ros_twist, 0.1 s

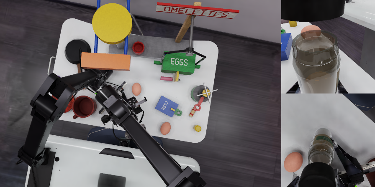R 233 -11 143, 0 -1 -100, -60 80 -1, 39. L 236 -6 44, -50 -85 -16, -86 51 -1, 38. Camera 262 -67 999, 5 1 -100, 16 -99 0

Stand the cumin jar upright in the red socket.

right_twist: {linear: {x: 0.000, y: 0.000, z: -0.014}, angular: {x: 0.00, y: 0.00, z: 0.00}}
right_gripper: {position: 0.000}
left_twist: {linear: {x: 0.000, y: 0.000, z: 0.000}, angular: {x: 0.00, y: 0.00, z: 0.00}}
left_gripper: {position: 0.000}
